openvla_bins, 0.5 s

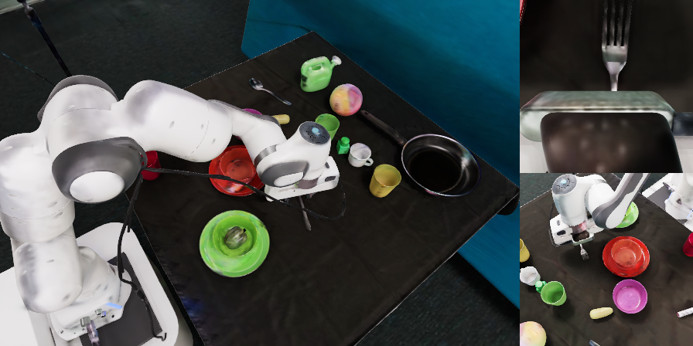R 112 68 944, -2 55 83, 97 -19 14, 46. Camera 860, 0 -54 -84

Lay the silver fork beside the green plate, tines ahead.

128 133 134 128 128 128 146
